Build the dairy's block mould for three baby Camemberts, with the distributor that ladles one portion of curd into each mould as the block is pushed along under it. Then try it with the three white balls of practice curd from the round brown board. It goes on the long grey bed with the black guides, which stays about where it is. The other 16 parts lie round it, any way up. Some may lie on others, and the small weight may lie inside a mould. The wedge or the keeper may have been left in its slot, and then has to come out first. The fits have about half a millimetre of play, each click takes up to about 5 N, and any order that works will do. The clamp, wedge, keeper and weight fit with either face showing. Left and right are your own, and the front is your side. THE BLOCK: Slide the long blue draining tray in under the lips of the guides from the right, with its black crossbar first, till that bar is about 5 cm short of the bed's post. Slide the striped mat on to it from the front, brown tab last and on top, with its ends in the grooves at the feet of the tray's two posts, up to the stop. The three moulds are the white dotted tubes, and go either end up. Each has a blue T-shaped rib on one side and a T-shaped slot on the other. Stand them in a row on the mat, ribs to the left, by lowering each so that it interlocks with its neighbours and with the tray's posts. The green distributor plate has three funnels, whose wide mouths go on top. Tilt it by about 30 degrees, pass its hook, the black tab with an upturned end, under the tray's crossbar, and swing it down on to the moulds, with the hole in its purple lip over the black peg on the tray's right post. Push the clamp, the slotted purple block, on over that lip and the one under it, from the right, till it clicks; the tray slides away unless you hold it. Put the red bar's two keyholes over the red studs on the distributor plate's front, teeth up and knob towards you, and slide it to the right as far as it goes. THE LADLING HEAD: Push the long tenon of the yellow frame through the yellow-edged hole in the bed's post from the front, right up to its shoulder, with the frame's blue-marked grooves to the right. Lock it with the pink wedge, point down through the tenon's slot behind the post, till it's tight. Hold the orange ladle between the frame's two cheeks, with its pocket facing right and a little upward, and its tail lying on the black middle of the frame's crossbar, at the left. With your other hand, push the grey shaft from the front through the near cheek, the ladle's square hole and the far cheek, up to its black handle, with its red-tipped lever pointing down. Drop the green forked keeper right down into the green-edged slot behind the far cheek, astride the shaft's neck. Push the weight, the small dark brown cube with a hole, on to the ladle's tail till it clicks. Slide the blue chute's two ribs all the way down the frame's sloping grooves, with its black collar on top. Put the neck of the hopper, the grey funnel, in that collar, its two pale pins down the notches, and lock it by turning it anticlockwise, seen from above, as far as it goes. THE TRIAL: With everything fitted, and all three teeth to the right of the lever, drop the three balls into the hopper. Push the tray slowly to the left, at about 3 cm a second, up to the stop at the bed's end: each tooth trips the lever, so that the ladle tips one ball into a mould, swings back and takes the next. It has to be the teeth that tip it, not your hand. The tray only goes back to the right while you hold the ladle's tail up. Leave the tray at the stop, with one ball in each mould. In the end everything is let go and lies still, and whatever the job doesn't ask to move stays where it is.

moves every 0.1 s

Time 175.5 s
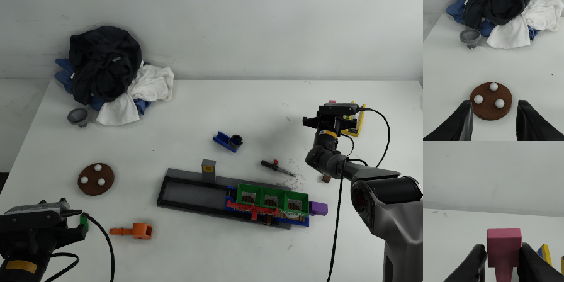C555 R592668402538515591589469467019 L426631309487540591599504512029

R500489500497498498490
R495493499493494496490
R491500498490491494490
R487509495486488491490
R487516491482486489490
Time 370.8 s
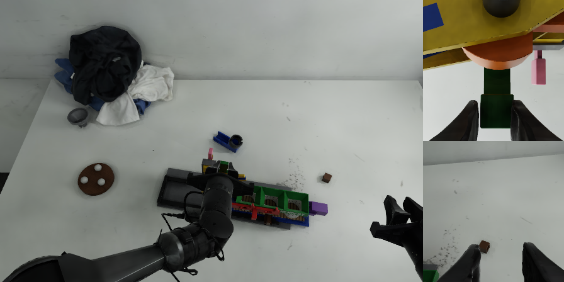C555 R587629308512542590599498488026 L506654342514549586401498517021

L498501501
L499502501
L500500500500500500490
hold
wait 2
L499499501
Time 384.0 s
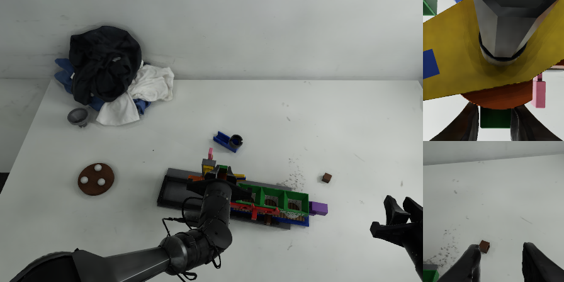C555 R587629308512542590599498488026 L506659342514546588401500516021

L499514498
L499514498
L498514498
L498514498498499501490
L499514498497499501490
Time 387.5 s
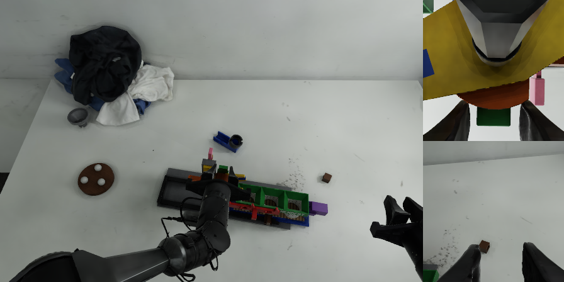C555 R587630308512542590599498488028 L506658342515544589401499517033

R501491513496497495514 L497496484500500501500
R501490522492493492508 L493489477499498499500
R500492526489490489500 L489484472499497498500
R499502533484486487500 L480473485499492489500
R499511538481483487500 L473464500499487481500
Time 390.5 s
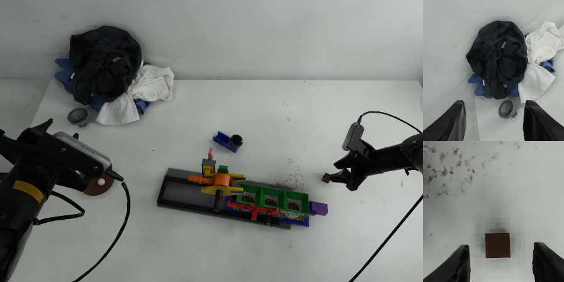C555 R586682352457586527552499586039 L436601326495531595576563483038

L481541474498487466500
L482547473498486466500
L484551473498485466500
L487550475499485469500
L488547478499486472500
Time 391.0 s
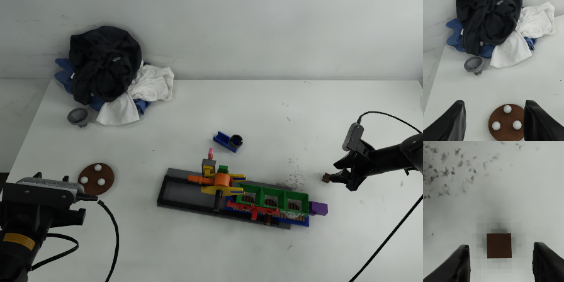C555 R585682352457586526552499586039 L428621314489539592597526500038

L491537483500489478500
L494529488501491482500
L497519493501494487500
L497515495501495490500
L498508498502497493500
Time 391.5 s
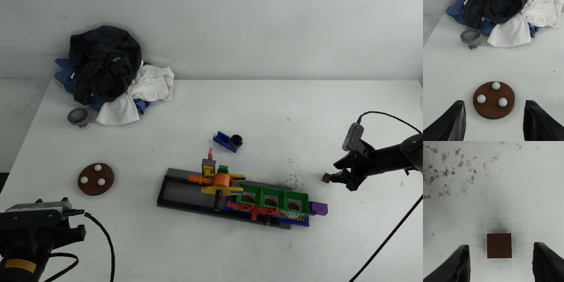C555 R585682352457586526552500586039 L426630308487541590599508510038

L499504500502498496500
L500501502
L500500502
L499500502
L500500502
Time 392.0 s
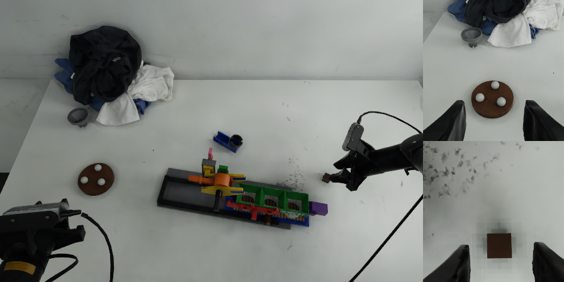C555 R585682352457586526552500586039 L425631308487541590599504513038

L500501502
hold
hold
hold
hold
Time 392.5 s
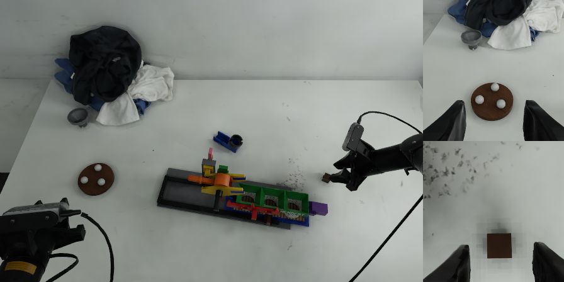C555 R585682352457586526551499586039 L425631308487540591599504513038

R498504500
R497509500500501500500
R495514502
R494519504
R494522506
R494524506
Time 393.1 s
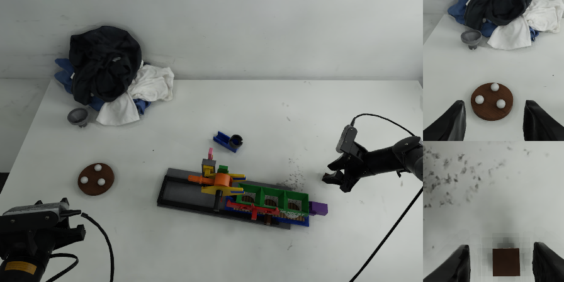C555 R582685353456586526551500586039 L425631308487540591599504513038

R496521505
R498517503
R500513502
R501510501
R501509501
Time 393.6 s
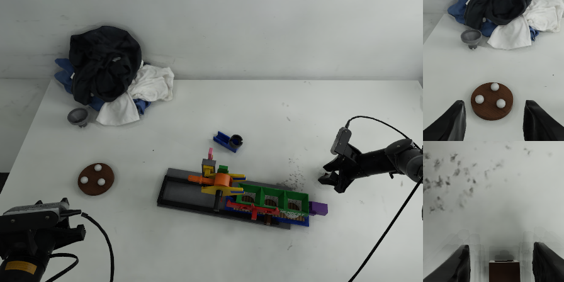C555 R581689354456586527551499586039 L425631308487540591599504513038

R502508500
R502508500500501499470
R502508500500501499470
R502507500500502499482
R502507499499502499491
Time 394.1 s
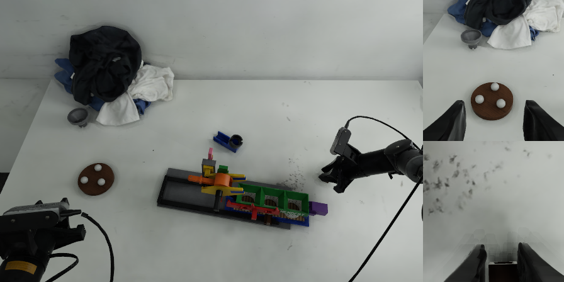C555 R580689354456585528551499586019 L425631308487540591599504513038

R501506498499501499491
R501506498499500499491
R501506498
R501506498
R501506498
R502505498
R502505498
R501506498
R501506498
R501505498
R501505498499501500521
R501505498499501500521
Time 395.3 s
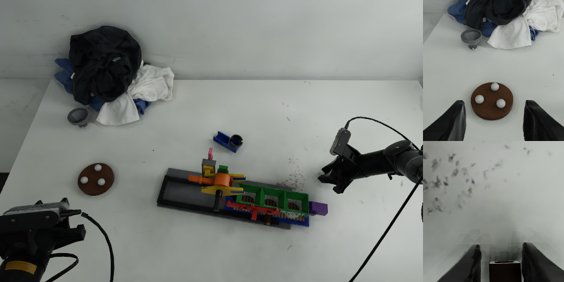C555 R581691354457586528552499585031 L425631308487540591599504513038

R501504499499500500514
R500497501
R500494502
R500494502
R499495502
R499495502
R499496501
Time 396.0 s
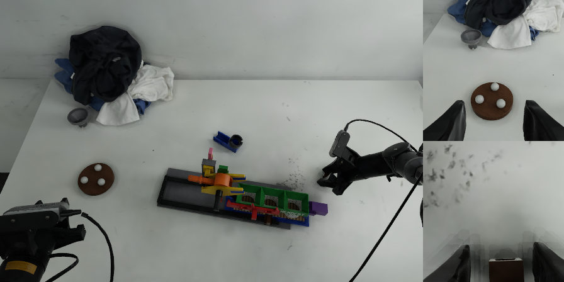C555 R581692354457586527553499585039 L425631308487540591599504513038

R500497501
R500498500
R500498501
hold
hold
R502496498
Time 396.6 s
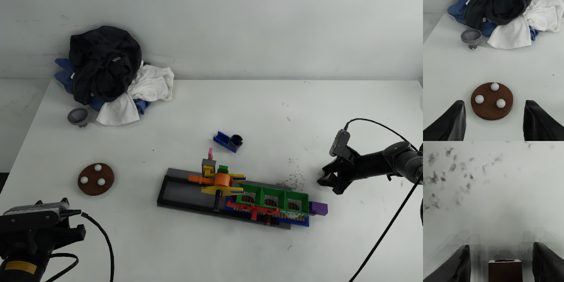C555 R581691354457586527552499585039 L425631308487540591599504513038

R505492497
R506489496
R509487495
R511486495
R511485494
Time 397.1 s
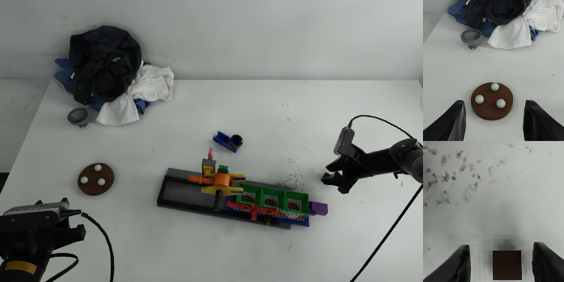C555 R582686353456586527550498587039 L425631308487540591599504513038

R511485494499503500500
R511486494498503500500
R509491497
R507496498
R505499499
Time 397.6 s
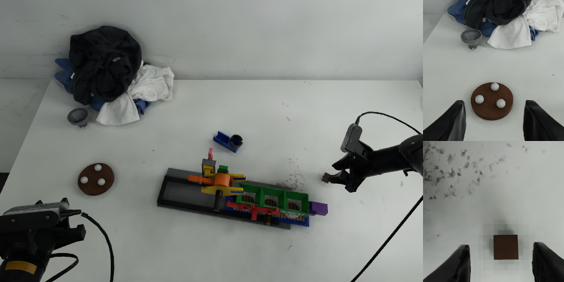C555 R584682351457586526550499586039 L425631308487540591599504513038

R504500499
R504500500
R504500500
R503501500
hold
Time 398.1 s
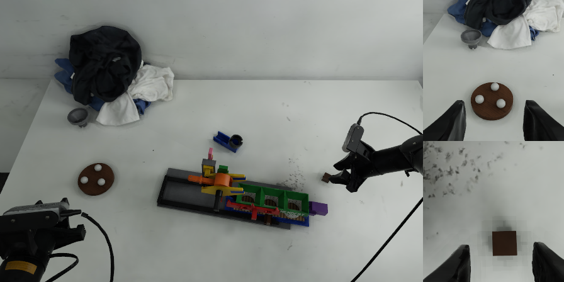C555 R585682351457586527552499586039 L425631308487540591599504513038

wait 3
R499503502
R498506503
R497508504
R496510505
R495513506
R493514507
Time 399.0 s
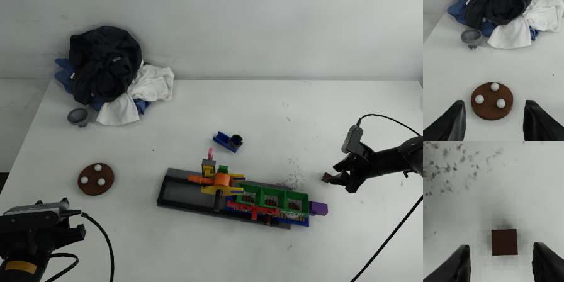C555 R585683351457587526552501585039 L425631308487540591599504513038

R492514507
R491515507
R491516506
R490516505
R491515504
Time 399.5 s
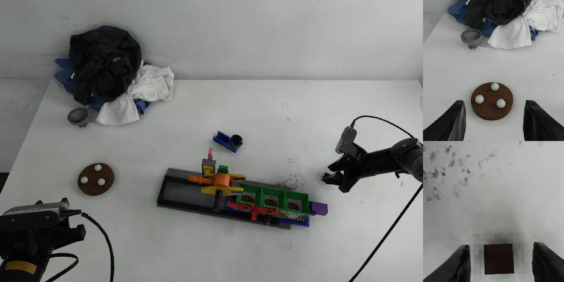C555 R583688354458586527553500585039 L425631308487540591599504513038

R492513504
R494511502
R494509501
R495508500
R495507500
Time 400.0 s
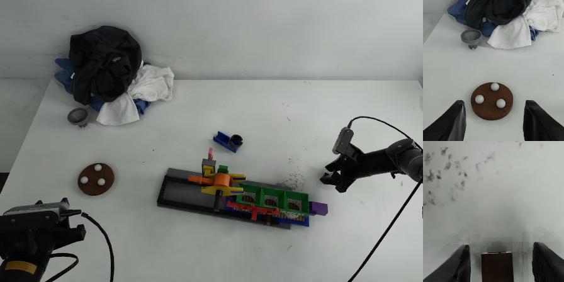C555 R582689355458586527553499585039 L425631308487540591599504513038

R496507500501499500470
R496507499500499500470
R496507499500499500483
R496507498500500500490
R497506498499500500490
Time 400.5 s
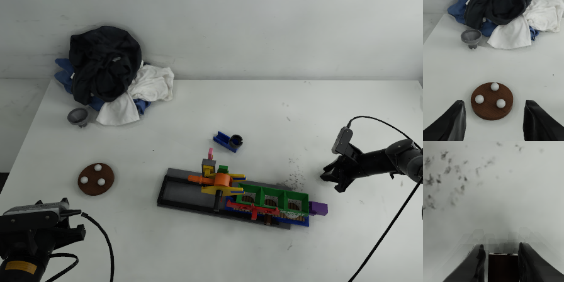C555 R582689355457586529553498585020 L425631308487540591599504513038

R497506497499499500490
R498506497
R498505497
R498506497
R498506497
R498506497
R498505497
R498505497
R498506497
R498506497498500500520
R498505497498499500520
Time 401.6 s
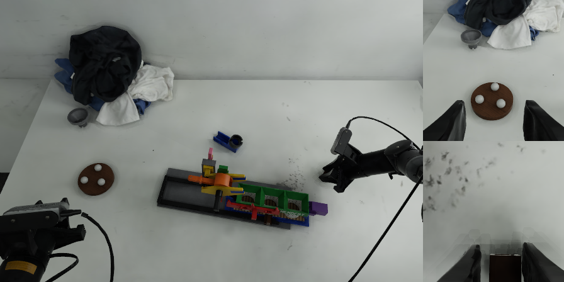C555 R581691355457586528553499585031 L425631308487540591599504513038

R499505497499500500514
hold
R502496501
R502496502
R501496502
R501496502
R501496501
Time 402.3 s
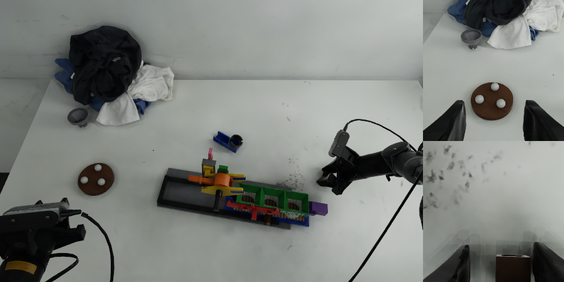C555 R581692354457586527553500585039 L425631308487540591599504513038

R501497501
hold
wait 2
R502496498
R504492497
R507488495
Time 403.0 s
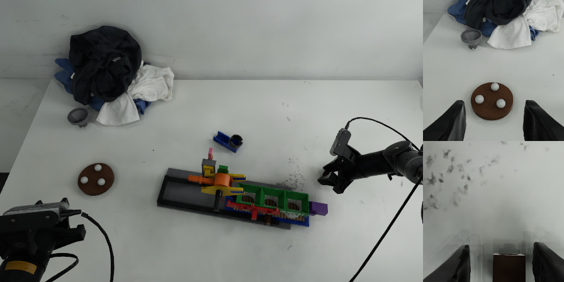C555 R581690355458586529553498585039 L425631308487540591599504513038

R508487494
R508486492
R507486491
R507485492
R508484493
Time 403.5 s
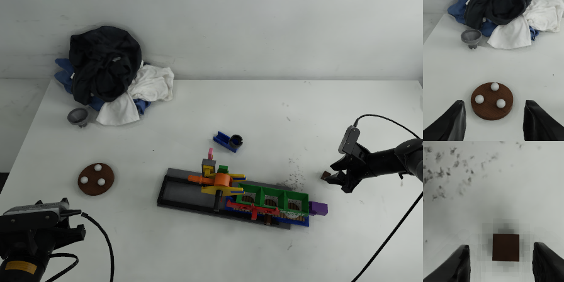C555 R584684352458586529553497585039 L425631308487540591599504513038

R506488495
R503493497
R502496499
R501497500
R501497499
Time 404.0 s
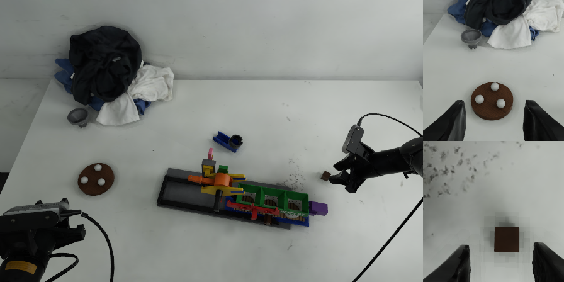C555 R585683352457586528553498585039 L425631308487540591599504513038

R501497500
R501498500
hold
hold
hold
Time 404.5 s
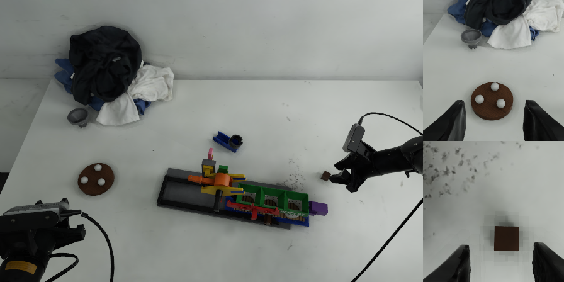C555 R585682352457586528553499585039 L425631308487540591599504513038

hold
R498503503500502500500
R496506505500504500500
R495508507500505500500
R495510508500505500500
R493513508500504500500
R492516506
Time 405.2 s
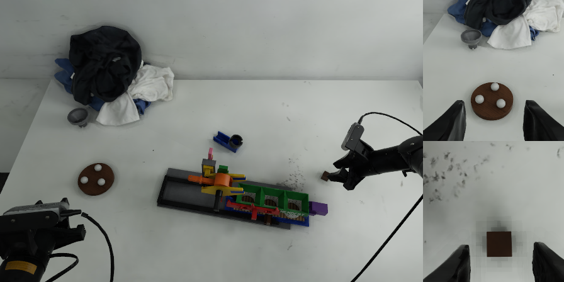C555 R585683354459586530556498583039 L425631308487540591599504513038

R491517505
R491518504
R491518504
R491518504
R491517503
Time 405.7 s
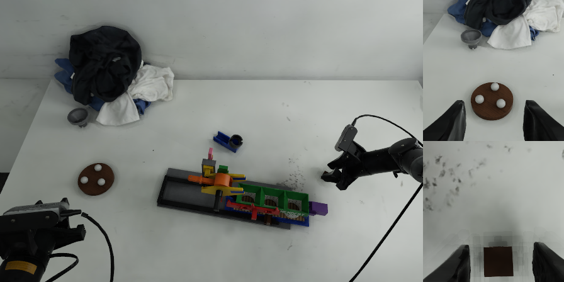C555 R583687355459586530558499582039 L425631308487540591599504513038

R492515502
R494512501
R495511500
R496509499
R496508499
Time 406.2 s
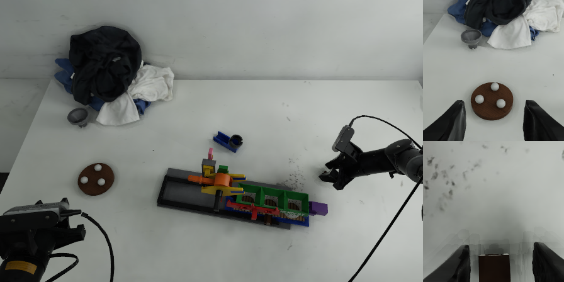C555 R582689357459586531558499581039 L425631308487540591599504513038

R496508498499499500470
R496508499499499500470
R496506499499500500483
R497505499499500500490
R498505498499500500490
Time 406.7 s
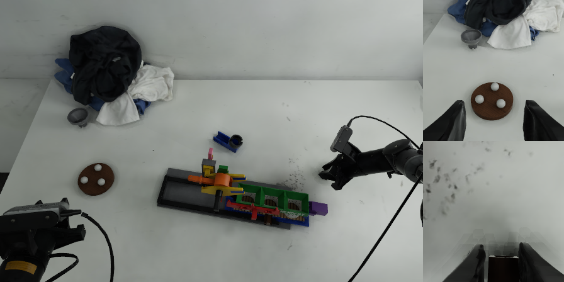C555 R581690357459586531558499582020 L425631308487540591599504513038

R499505497499500500490
R499505497
R499504497
R500504497
R500504497
R500504497
R500504497
R500505497
R500504497
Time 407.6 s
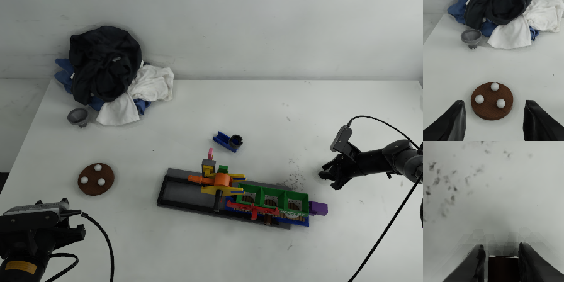C555 R581690357458585531558499581020 L425631308487540591599504513038

R500504497499499499520
R500504497499499499520
R500503498499499499514
R502496502
R503495503
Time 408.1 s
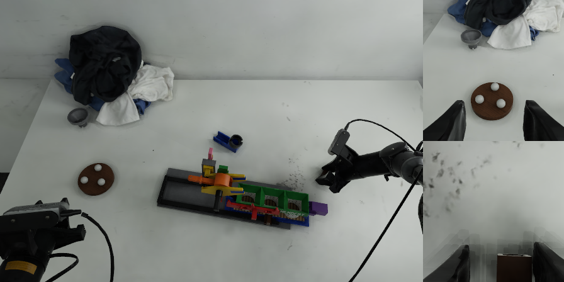C555 R580692355459586529558500582039 L425631308487540591599504513038

R502495503
R502495503
R501496503
R501496503
R500496503
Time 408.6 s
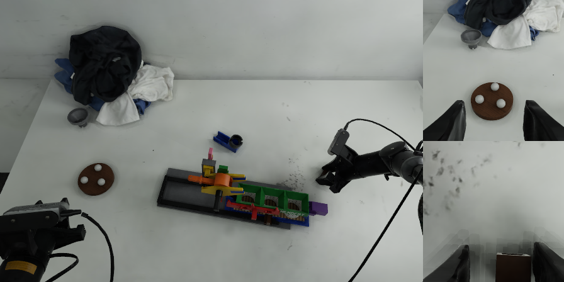C555 R581692356459587529557499582039 L425631308487540591599504513038

R500496502
R500497501
R500498501
hold
hold
R502496498
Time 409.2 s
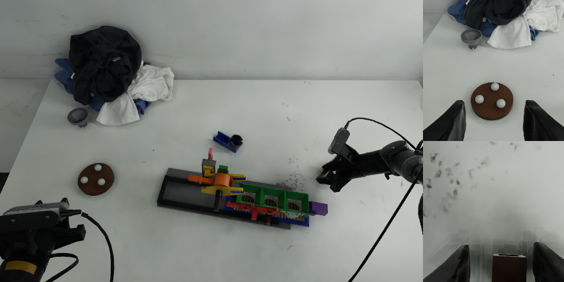C555 R581691356459587529557499582039 L425631308487540591599504513038

R504493497
R506489495
R508487493
R509486492
R509485491
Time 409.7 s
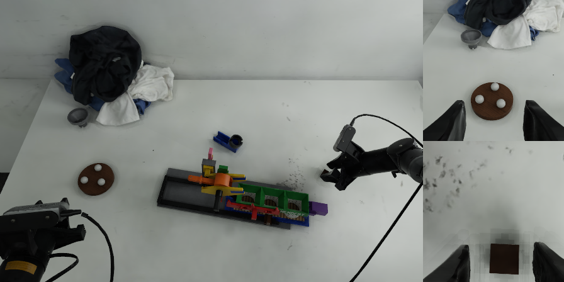C555 R583686355460586531557498582039 L425631308487540591599504513038

R508485491
R508486491
R506491493
R504496495
R502499497
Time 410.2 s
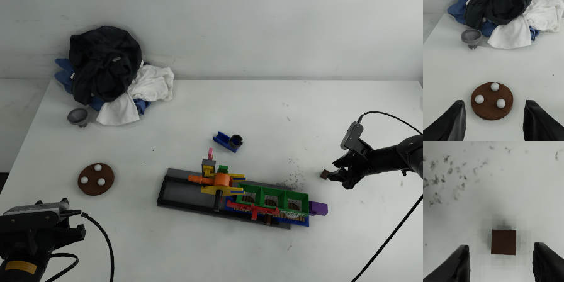C555 R585682354460586530557498582039 L425631308487540591599504513038

R502500497
R501501498
hold
hold
hold
R499503502500503500500
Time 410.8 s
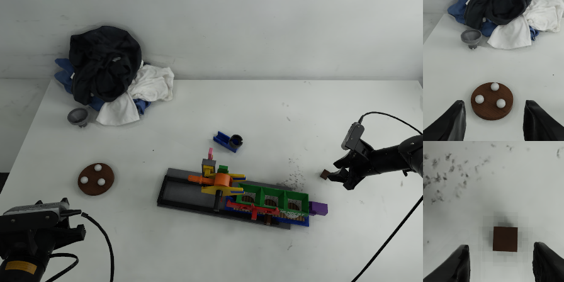C555 R585682353459586530557499582039 L425631308487540591599504513038

R497506505500505500500
R496508507500507500500
R494510507500507501500
R493513506500505501500
R491515505500503501500
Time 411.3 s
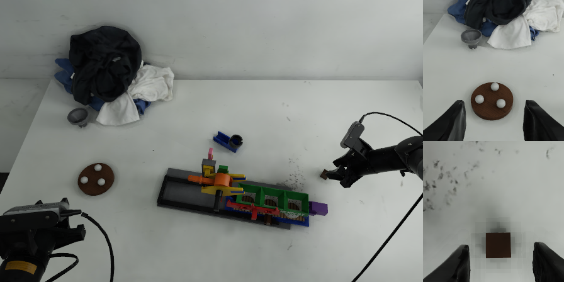C555 R585683355461586533562499578039 L425631308487540591599504513038

R491518504
R491518504
R491518504
R491518505
R492517504
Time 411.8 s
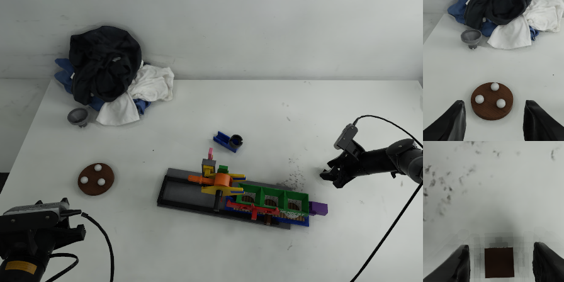C555 R583688357461586533564500577039 L425631308487540591599504513038

R493515503
R495511502
R496509502
R496508501
R496507501
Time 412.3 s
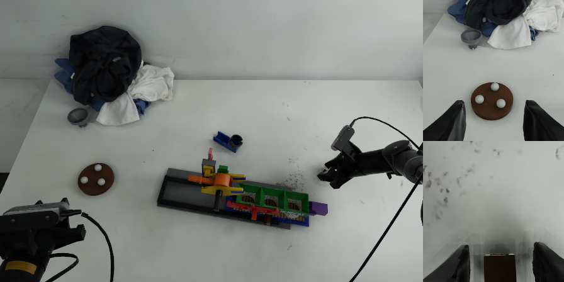C555 R582690357461586533564500577039 L425631308487540591599504513038

R496506501500500499470
R497506500500500499470
R498505500500500499482
R499505499500500500490
R499505498499499500490
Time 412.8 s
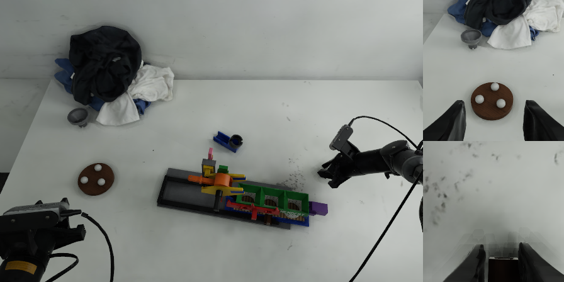C555 R581690358461586534564499577020 L425631308487540591599504513038

R499504498499499500490
R499504497
R500504498
R500504498
R499503498
R500503498
R500503498
R500503498
R500503498
R500492500
R500480501501500501490
R496469503
R491458505501499500490
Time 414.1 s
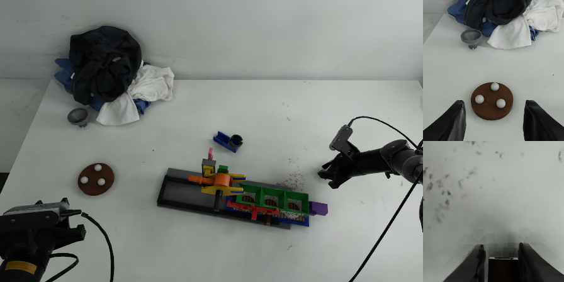C555 R581689357461586532563500577020 L425631308487540591599504513038

R470453516503495500490
R451452525505492500490
R436451529507490501490
R431450528509490501490
R432448526510491502490
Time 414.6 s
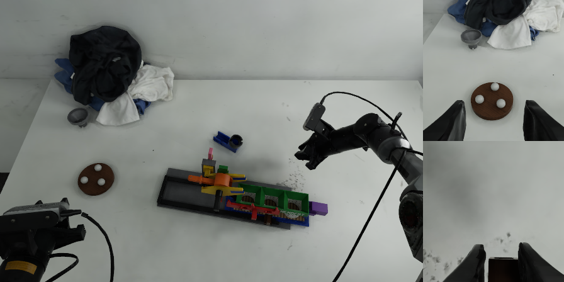C555 R562677365458585531554495584020 L425631308487540591599504513038

R434446524510492502490
R435442521511492503490
R435440518512493504490
R434439513512493505490
R433439510512493505490
